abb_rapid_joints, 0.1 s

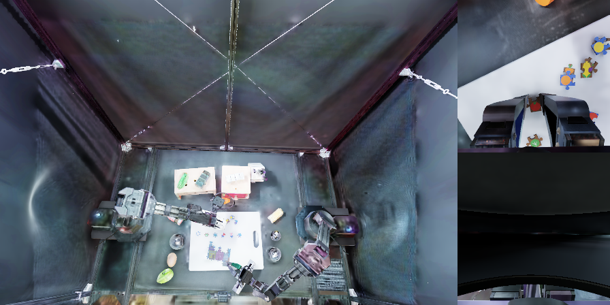R joints 47 40 16 -85 69 143, -188 -24 20, 53 78 -35, -83 56 -1, 0. L joints -3 19 18 11 49 -77, 5 65 25, 14 -7 -99, -39 -92 1, 12. Camera -205 19 1252, 44 -2 -90, 2 -100 4
T_ROB_R: MoveAbsJ [47.2,39.8,15.8,-85.3,69.2,142.9], vmax, fine, tool0;
T_ROB_R: g_MoveTo 0.0;
T_ROB_L: MoveAbsJ [-2.5,18.9,18.3,10.5,49.3,-77.2], vmax, fine, tool0;
T_ROB_L: g_MoveTo 12.2;

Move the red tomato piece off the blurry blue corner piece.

T_ROB_R: MoveAbsJ [47.1,40.0,15.9,-85.0,68.8,143.0], vmax, fine, tool0;
T_ROB_L: MoveAbsJ [-2.7,19.2,18.3,10.6,49.6,-77.2], vmax, fine, tool0;
T_ROB_L: g_MoveTo 8.7;
